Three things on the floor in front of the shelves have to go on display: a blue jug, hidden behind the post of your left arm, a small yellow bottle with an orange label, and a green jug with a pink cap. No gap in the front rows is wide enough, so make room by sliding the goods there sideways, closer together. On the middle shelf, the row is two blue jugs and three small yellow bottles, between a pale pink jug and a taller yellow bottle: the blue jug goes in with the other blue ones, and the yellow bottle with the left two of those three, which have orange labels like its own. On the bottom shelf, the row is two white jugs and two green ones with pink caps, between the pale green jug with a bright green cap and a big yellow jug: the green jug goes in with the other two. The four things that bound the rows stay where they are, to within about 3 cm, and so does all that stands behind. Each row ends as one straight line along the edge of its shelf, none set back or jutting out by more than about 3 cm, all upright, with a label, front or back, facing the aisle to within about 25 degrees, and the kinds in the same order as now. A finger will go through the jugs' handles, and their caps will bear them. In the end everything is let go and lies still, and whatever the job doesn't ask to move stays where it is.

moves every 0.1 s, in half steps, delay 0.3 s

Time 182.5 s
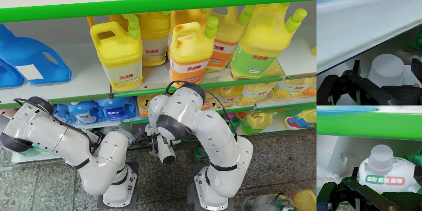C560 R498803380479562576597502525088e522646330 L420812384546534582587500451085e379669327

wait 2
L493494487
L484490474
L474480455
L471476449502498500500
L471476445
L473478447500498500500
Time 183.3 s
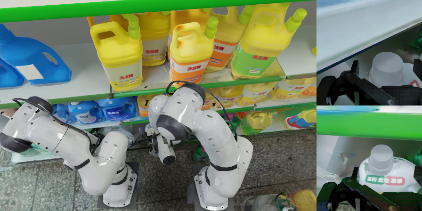C560 R498803380479562576597502525088e522646330 L418811381546535582587500451087e380667326

L485486470
L486486475
L487490471500498502500
L479488464
L490490479
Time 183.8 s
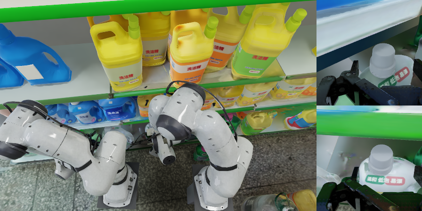C560 R498803380479562576597502525088e522646330 L411805370544534583588500453087e380662319

L495494485
L493496485
L490494481
L491492485
L493494487
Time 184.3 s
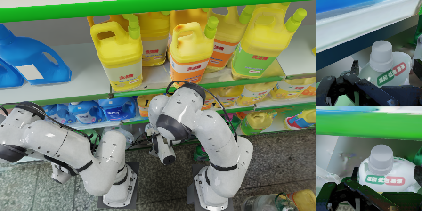C560 R498803380479562576597502525088e522646330 L408803364543535583589501453087e380660316

L493494487500498500500
L493494485
L495496487
L499498494
hold
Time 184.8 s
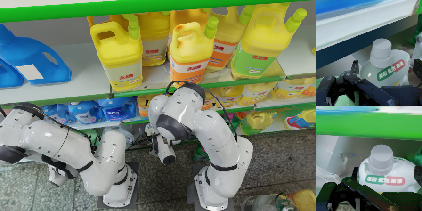C560 R498803380479562576597502525088e522646330 L406802360543535583589501454087e381658314

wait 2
R496512516
R491524531500498498500
R490534545
R490532541
R491524531
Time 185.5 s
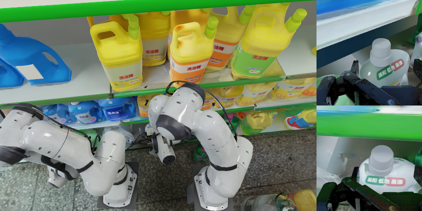C560 R498804381479562576597502525088e522647331 L406802359542535584589501454087e381658313

R494514516
R497514514500498500500
R494512516
R496514518
R497514514
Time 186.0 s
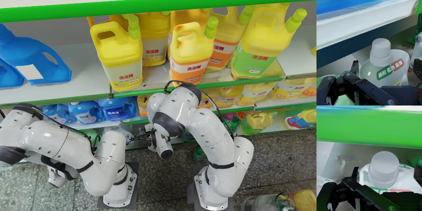C560 R496810389479562576597501526088e520654336 L406802359542535584589501454087e381658313

R497508508
R497508510
R497510512
R499510510
R499508506
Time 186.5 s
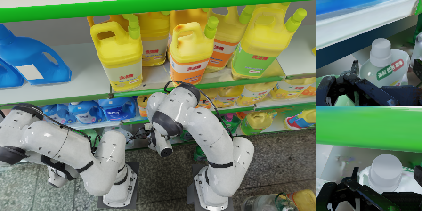C560 R495813392478562576596502527088e519656337 L406802359542535584589501454087e381658313

hold
R498502502500498500460
R500502502500498500460
R500502502500500500460
R500502502500500500460
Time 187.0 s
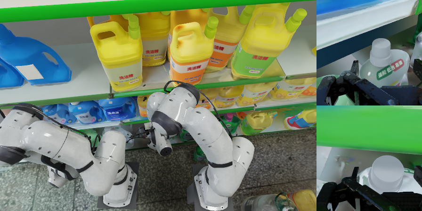C560 R494814394478562576596502527086e519658338 L406802359542535584589501454087e381658313

R500502502500500500460
R500502500500500500460
R498502500500500500460
R498502500500500500460
R496490500500500500460
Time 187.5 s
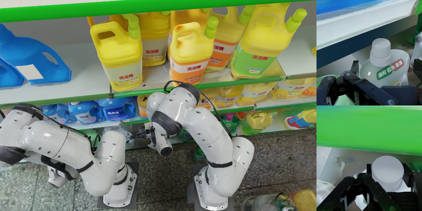C560 R495814394478562576596501527051e519658338 L406802359542535584589501454087e381658313

R494480499
R484480498
R474480499
R458480500504502500490
R446480499
